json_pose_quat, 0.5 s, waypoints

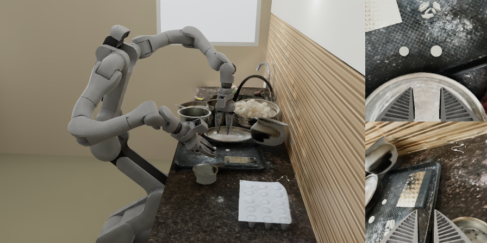R 310 -210 109, 60 48 -64, 25 -87 -42, 24. L 349 140 75, -3 -10 -99, -97 26 0, 45. Base. Camera 373 -1748 816, -12 93 -34, 99 13 0
{"right": {"position": [0.310, -0.210, 0.109], "rotation": [0.248, -0.905, -0.043, -0.343], "gripper": 0.024}, "left": {"position": [0.349, 0.140, 0.075], "rotation": [0.044, 0.607, -0.793, 0.031], "gripper": 0.045}, "base": [0.000, 0.000, 0.000]}

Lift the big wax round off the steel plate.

{"right": {"position": [0.357, -0.071, 0.144], "rotation": [0.428, -0.865, -0.112, -0.237], "gripper": 0.026}, "left": {"position": [0.311, 0.272, 0.063], "rotation": [0.127, 0.516, -0.841, 0.101], "gripper": 0.046}, "base": [0.000, 0.000, 0.002]}
